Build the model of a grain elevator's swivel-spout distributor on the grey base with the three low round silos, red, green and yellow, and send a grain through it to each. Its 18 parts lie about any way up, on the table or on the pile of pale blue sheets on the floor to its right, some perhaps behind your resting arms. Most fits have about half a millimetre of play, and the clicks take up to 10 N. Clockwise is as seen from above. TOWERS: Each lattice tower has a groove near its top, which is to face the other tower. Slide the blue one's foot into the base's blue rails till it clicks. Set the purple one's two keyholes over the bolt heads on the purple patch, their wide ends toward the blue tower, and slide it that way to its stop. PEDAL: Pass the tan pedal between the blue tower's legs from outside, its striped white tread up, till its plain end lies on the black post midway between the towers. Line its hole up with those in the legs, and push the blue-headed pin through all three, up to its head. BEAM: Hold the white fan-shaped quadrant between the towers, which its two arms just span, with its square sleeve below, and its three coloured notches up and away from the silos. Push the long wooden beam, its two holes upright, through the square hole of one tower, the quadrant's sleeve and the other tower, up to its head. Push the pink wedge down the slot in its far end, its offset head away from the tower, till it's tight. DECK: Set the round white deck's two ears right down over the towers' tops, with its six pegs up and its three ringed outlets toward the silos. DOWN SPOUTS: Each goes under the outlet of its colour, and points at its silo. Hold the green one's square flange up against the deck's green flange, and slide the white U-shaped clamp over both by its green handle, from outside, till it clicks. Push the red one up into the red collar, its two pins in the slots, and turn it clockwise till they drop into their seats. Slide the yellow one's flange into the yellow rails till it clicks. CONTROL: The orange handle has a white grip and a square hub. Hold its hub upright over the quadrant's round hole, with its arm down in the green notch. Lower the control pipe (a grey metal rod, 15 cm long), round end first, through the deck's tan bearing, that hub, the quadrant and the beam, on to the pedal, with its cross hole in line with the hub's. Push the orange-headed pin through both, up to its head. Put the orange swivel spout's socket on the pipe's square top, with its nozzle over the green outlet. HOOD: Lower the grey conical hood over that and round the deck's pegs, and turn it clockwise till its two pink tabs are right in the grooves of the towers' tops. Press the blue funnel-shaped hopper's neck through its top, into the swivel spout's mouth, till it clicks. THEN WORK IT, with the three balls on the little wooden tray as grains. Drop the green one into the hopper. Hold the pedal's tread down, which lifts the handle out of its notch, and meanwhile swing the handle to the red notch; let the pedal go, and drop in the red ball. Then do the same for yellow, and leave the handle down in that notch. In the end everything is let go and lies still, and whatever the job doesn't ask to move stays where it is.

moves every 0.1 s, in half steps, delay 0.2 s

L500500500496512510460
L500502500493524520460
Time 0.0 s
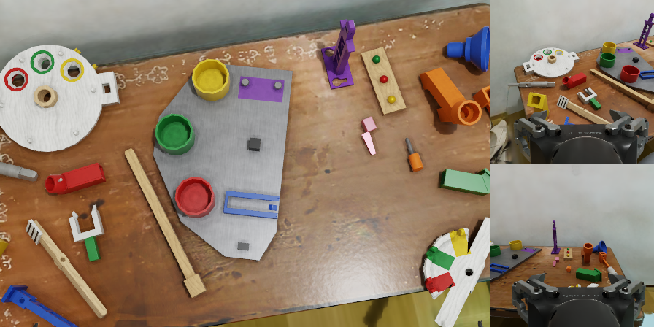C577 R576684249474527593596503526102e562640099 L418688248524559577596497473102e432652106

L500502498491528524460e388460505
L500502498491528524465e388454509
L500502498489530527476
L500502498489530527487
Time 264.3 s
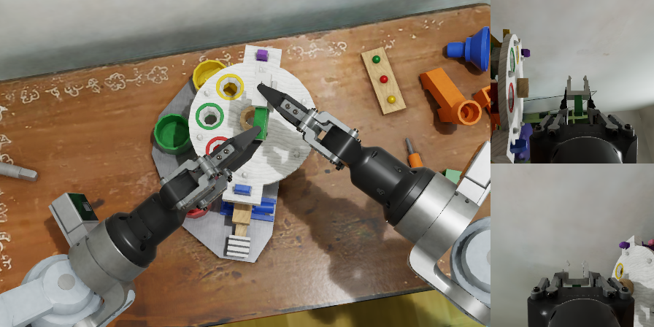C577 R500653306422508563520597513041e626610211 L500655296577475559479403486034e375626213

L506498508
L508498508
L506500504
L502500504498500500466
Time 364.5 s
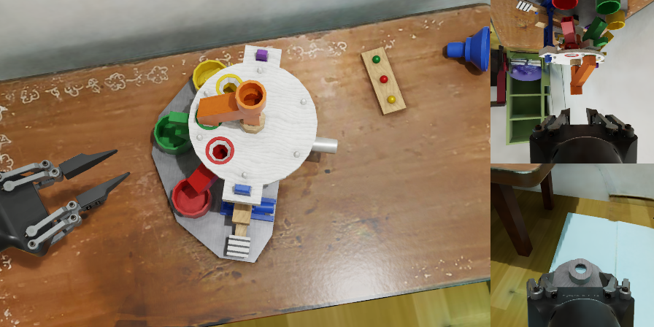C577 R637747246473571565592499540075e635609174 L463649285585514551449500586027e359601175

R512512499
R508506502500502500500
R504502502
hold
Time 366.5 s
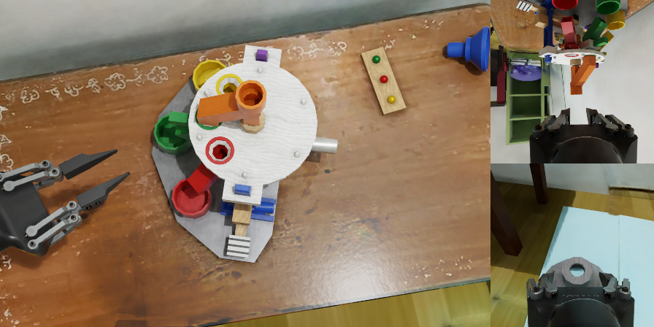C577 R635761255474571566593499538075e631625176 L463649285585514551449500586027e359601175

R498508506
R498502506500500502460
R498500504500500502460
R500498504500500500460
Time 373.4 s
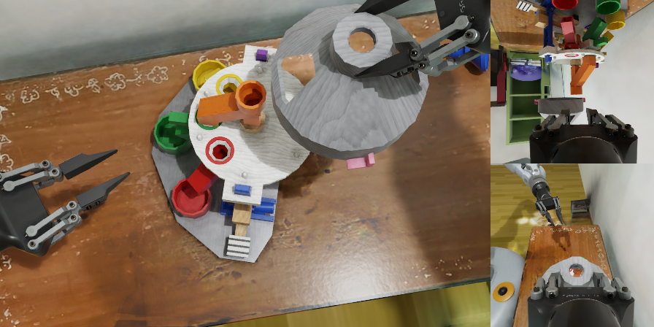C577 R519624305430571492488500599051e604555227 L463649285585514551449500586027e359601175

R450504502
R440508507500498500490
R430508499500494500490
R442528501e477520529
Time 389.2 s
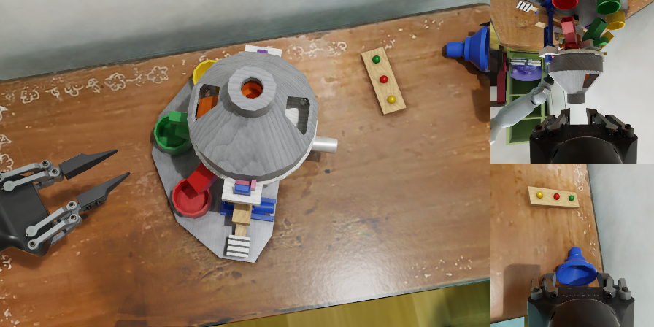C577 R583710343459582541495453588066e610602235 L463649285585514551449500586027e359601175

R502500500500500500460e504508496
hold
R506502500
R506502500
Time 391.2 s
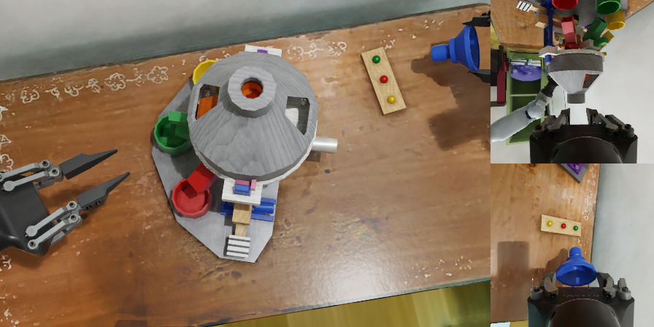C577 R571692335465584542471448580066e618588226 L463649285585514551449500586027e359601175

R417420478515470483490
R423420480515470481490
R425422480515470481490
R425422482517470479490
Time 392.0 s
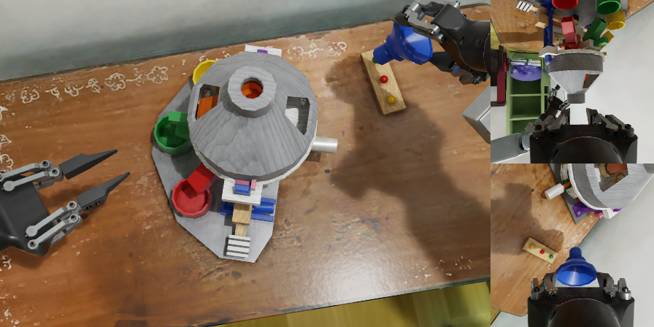C577 R544664327472584547428449548066e618576223 L463649285585514551449500586027e359601175

R433430483517470479490
R435434479515470479490
R435434481515470479490
R439438481517470479490e481478513
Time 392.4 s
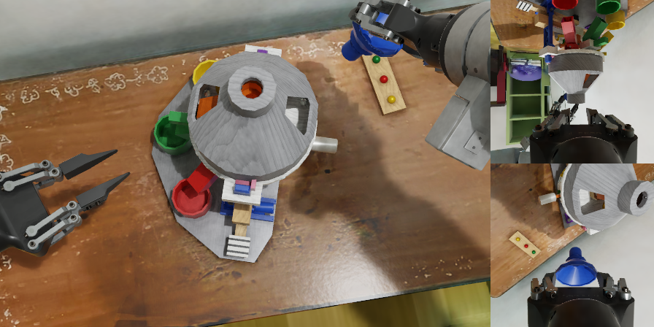C577 R530651324473582550414456526066e615570225 L463649285585514551449500586027e359601175

R439442479517472479490e481482513
R439450475515472481490
R439454473515470479490
R447460473515470479490
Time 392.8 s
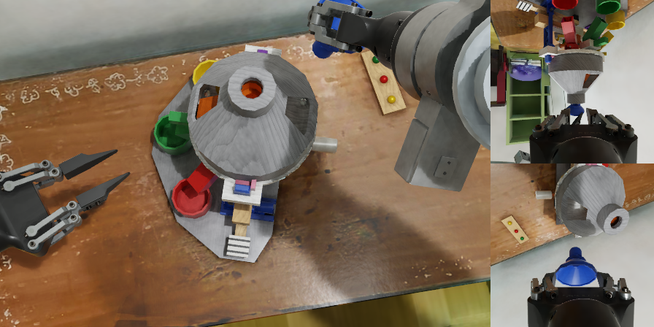C577 R519640320475580554405468504066e610565227 L463649285585514551449500586027e359601175

R448464468517470479490
R450472466517472479490
R452478464515472479490
R471486475509482486490e488496509
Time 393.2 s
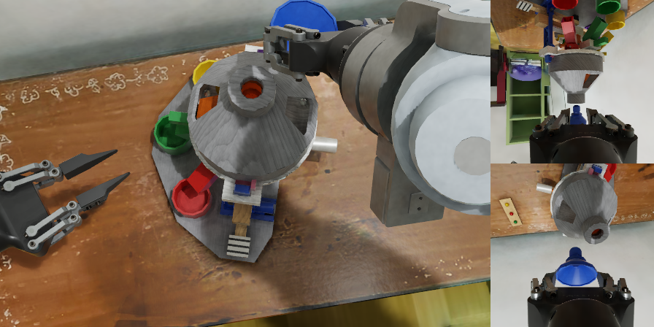C577 R509633314475578558403483481066e606560228 L463649285585514551449500586027e359601175

R477492479508486490490e492502508
R475500477508486490490
R473502475506486490490
R481500483504490492490
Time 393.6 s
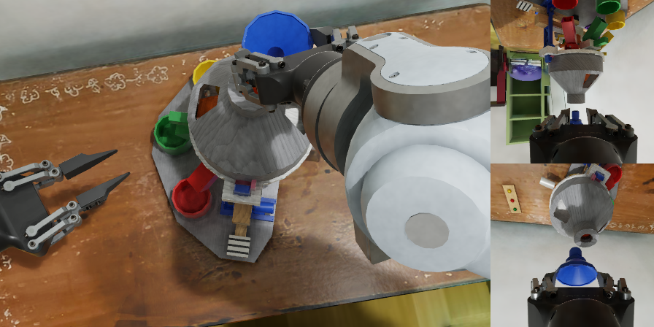C577 R503630309475576560406494468066e604558230 L463649285585514551449500586027e359601175

R488502495504496496490
R490508500
R490512500
R492514500
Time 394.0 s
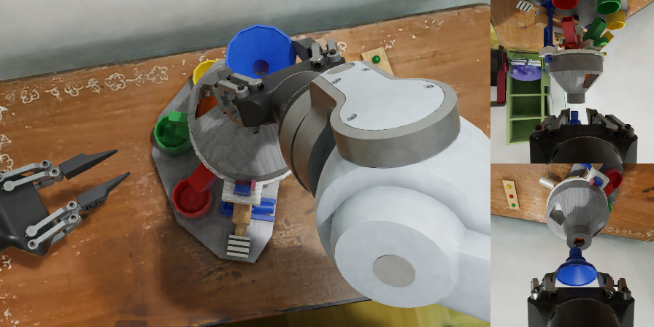C577 R499631307475575561407499462066e601557231 L463649285585514551449500586027e359601175

R492514502
R492514502
R496510504
R500504504
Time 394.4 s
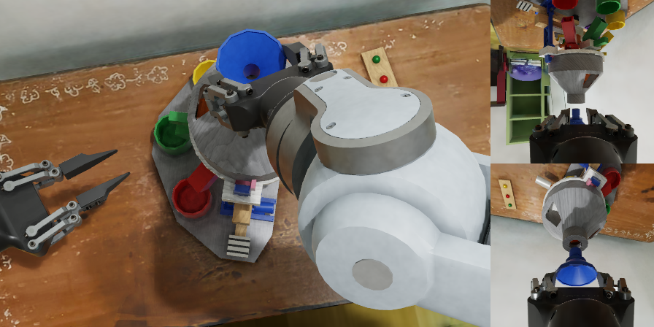C577 R497633307474575561407499462066e600557233 L463649285585514551449500586027e359601175

hold
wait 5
R500508498
R502514498500498502490
R502512496
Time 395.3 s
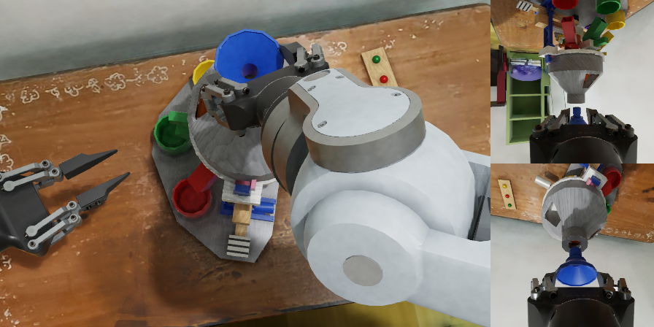C577 R497634307475575561407500462066e599557233 L463649285585514551449500586027e359601175

R502510496
R498508498
R498510498
R498510496
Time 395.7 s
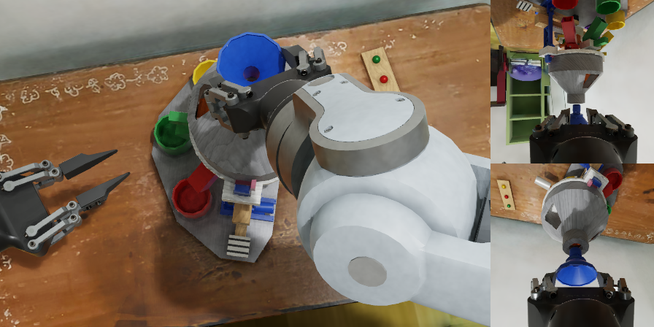C577 R497636307474575561408499462066e600558233 L463649285585514551449500586027e359601175

R498510496
R498508496
R498506496
R498506496
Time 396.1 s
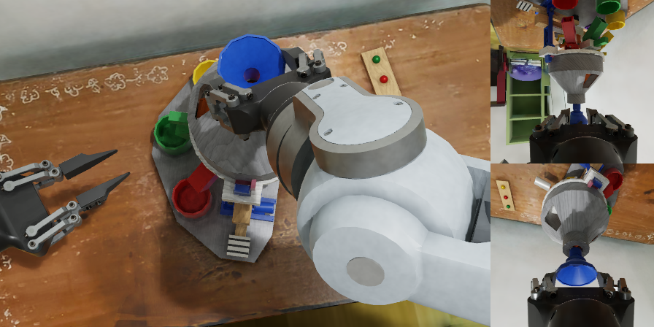C577 R497637307474575561408499462066e600559234 L463649285585514551449500586027e359601175

R498506496
R500506496
R500504496
R500504498
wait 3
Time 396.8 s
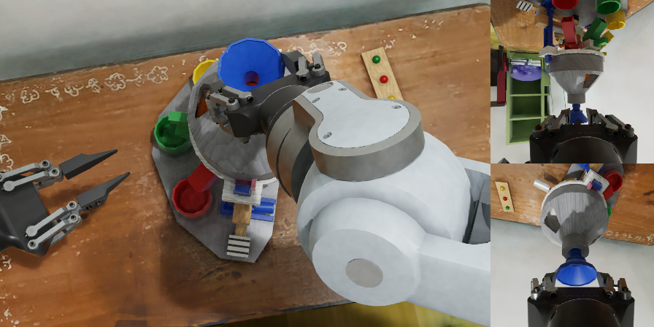C577 R497638307474575561408499462066e600559234 L463649285585514551449500586027e359601175

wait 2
R500500500
R500504500
R500510500
R500514498
R502516498
R502516498
R500514498
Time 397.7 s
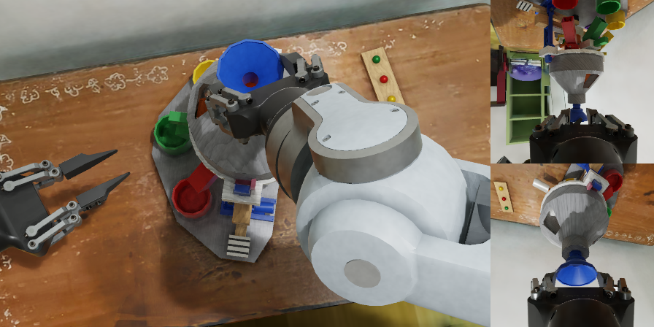C577 R497640307474575561408499462066e600560235 L463649285585514551449500586027e359601175

R500514498
R500514498
R500512498
R500510496498500498490
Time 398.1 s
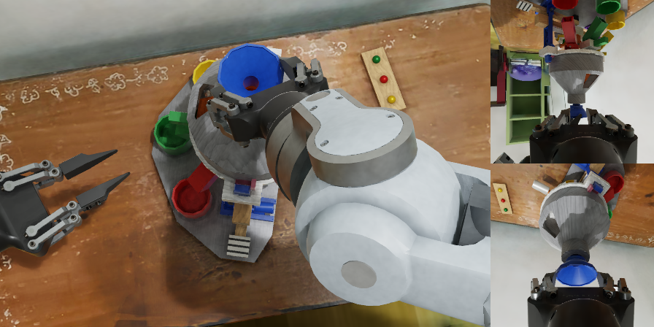C577 R497642307474575561408499462066e599561235 L463649285585514551449500586027e359601175

R502510496
R502508498
R502510496
R502510496
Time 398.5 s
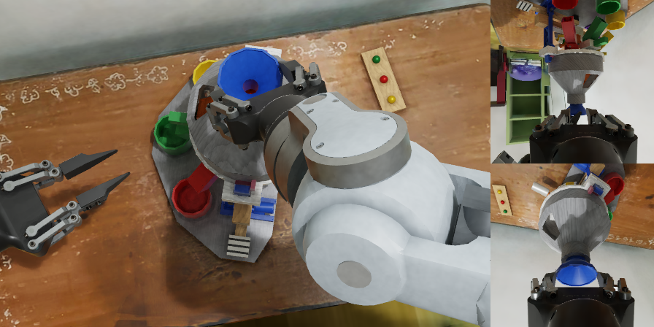C577 R497644307474575560408499462066e599561236 L463649285585514551449500586027e359601175

R504510496
R504510496
R504510496
R504510496
R504510496
R504510496
R504510496
R504510496
R504510496
R504510496
R504510496
R504510496
R502504498
R500496500
R500498500500500500520
R500498500502500500520
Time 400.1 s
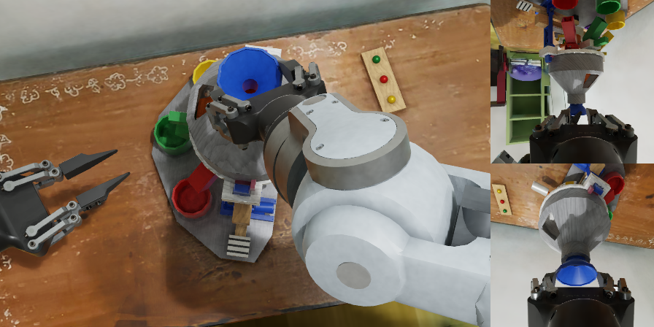C577 R496644307474575560408499462066e599562236 L463649285585514551449500586027e359601175

R500498500500500500518
R502498502500500500506
R502498504
R502496504
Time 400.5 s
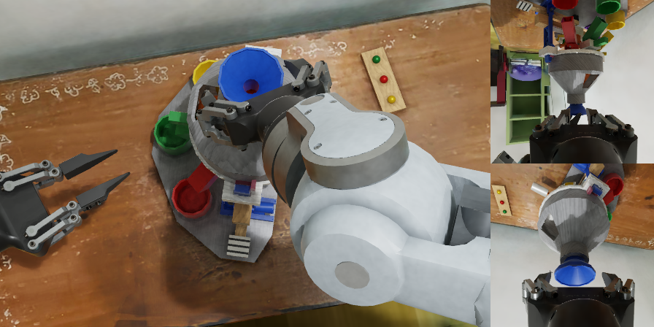C577 R496644306474576560408499461084e599561236 L463649285585514551449500586027e359601175

R502498502
R502498502
R502498502
R502498502
R502498502
R502498502
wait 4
R509476484
R516454465
R535448480
R552456501
R539476510
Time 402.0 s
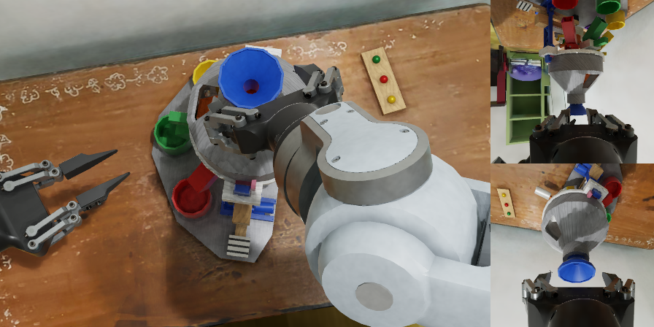C577 R499639303474576560408499462084e602560232 L463649285585514551449500586027e359601175

R539494518500500500460e531526480
R551506526500500500460e539536480
R566510535498502502460
R543508522498502502466
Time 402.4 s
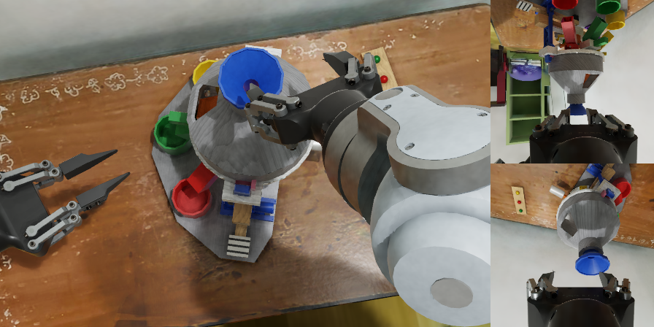C577 R508635305474575561408500461065e609562226 L463649285585514551449500586027e359601175

R541524522498502504478
R543540522498500504488
R559552525496504504500
R537536516
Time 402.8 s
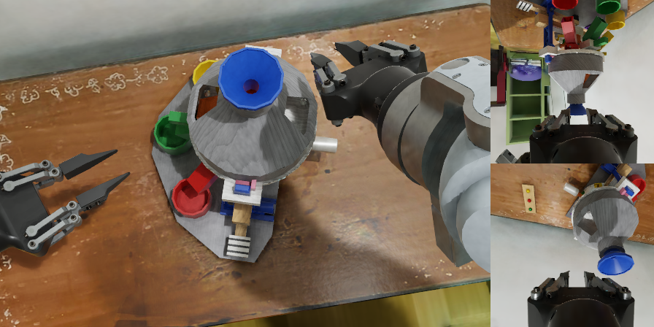C577 R517637311473574561408499461024e616567222 L463649285585514551449500586027e359601175

R531544513496502502500
R529556515496500504500
R539572518494504506500
R527550511496504504500
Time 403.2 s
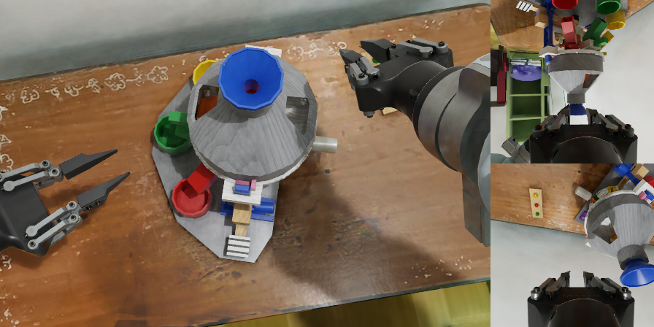C577 R525645315472574560408496461022e619572219 L463649285585514551449500586027e359601175

R520552509
R519560513498498502500
R529578513
R522556509
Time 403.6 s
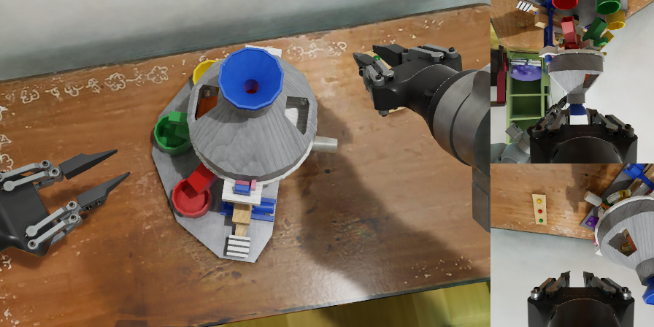C577 R529655318470574560408494462022e621577219 L463649285585514551449500586027e359601175

R518556509494502498500
R519562517
R523576519496498498500
R516554509
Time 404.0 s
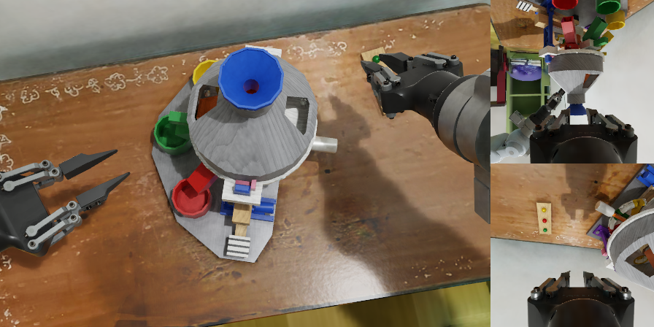C577 R534666320470575559408493462022e621581220 L463649285585514551449500586027e359601175

R517554511496500496500
R515560519496498496500
R521576521494496494500e485534527
R517552515496498496500e491528516
